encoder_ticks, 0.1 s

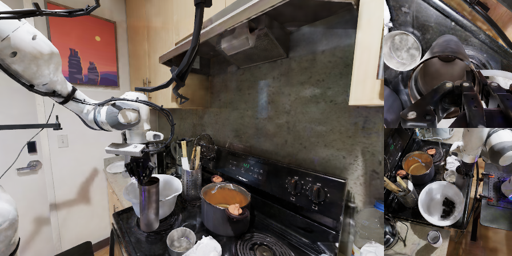R joints 18 -27 -2 -153 -3 127 -15, 363 105 227, 0 -1 -100, -53 85 -1, 8. Camera 145 -452 518, 64 75 -12, 76 -65 0
2258,1742,2026,307,2019,3488,1881,8

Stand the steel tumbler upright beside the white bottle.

2261,1713,2032,309,2023,3456,1888,0
